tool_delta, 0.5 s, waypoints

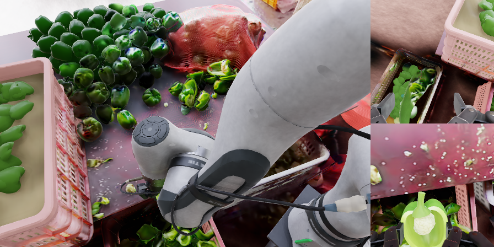R -56 714 235, 1 100 0, 97 -1 24, 59. L -465 383 -176, -34 88 34, 73 2 68, 89. Camera 1138, 1 82 57, 100 -1 0

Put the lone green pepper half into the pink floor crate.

R430471515501501529460
